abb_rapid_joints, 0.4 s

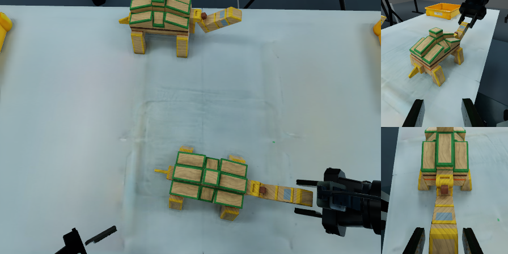R joints -8 -88 47 -115 -149 21 146, 160 -238 112, 12 70 -70, 99 -17 0, 47. L joints 43 39 -11 -125 119 36 -145, 67 132 140, 46 -78 -42, -86 -51 0, 47. Camera 154 0 623, 29 0 -96, 2 -100 1
T_ROB_R: MoveAbsJ [-7.6,-88.2,46.6,-114.9,-148.5,21.5,146.3], vmax, fine, tool0;
T_ROB_R: g_MoveTo 46.8;
T_ROB_L: MoveAbsJ [43.2,39.2,-11.2,-124.5,119.1,36.3,-145.0], vmax, fine, tool0;
T_ROB_L: g_MoveTo 46.9;

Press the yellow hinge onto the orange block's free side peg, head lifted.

T_ROB_R: MoveAbsJ [41.0,-77.0,13.7,-121.0,-173.4,25.8,111.3], vmax, fine, tool0;
T_ROB_R: g_MoveTo 47.7;
T_ROB_L: g_MoveTo 47.8;
